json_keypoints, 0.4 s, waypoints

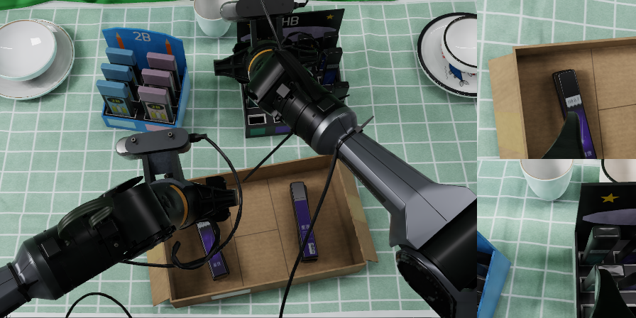R 468 -21 171, 66 8 -74, 12 -99 0, 32. L 234 70 175, 38 -16 -91, 7 -98 20, 63. Camera 4 -2 851, 39 2 -92, 1 -100 -1
{"right": {"points": [388.6, -31.0, 260.2, 464.9, 4.8, 170.9, 471.2, -46.9, 170.8]}, "left": {"points": [188.3, 88.4, 284.3, 237.0, 28.9, 183.2, 231.3, 110.3, 166.8]}}

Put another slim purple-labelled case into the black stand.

{"right": {"points": [364.3, -75.2, 305.5, 436.5, -34.7, 214.0, 443.6, -91.7, 212.4]}, "left": {"points": [197.5, 51.7, 295.8, 241.0, -15.9, 197.3, 234.0, 64.5, 174.7]}}
